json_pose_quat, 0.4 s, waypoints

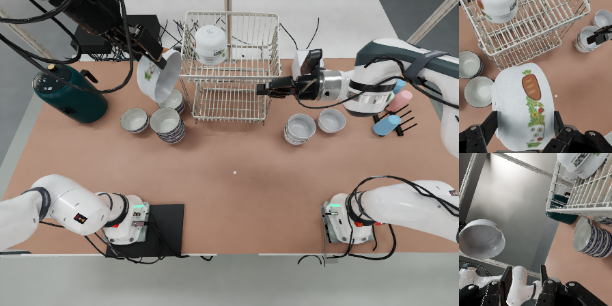R 347 -77 461, 7 99 -12, 36 -14 -92, 39. L 289 201 632, 18 -26 -95, -50 -85 14, 73. Camera -55 18 936, 36 1 -93, -1 -100 -2
{"right": {"position": [0.347, -0.077, 0.461], "rotation": [0.646, -0.741, -0.113, -0.146], "gripper": 0.039}, "left": {"position": [0.289, 0.201, 0.632], "rotation": [0.106, 0.955, -0.250, 0.124], "gripper": 0.073}}

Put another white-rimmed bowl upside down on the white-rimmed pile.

{"right": {"position": [0.343, -0.229, 0.363], "rotation": [0.431, -0.892, -0.115, -0.080], "gripper": 0.040}, "left": {"position": [0.331, 0.227, 0.607], "rotation": [-0.072, 0.895, -0.437, 0.058], "gripper": 0.033}}
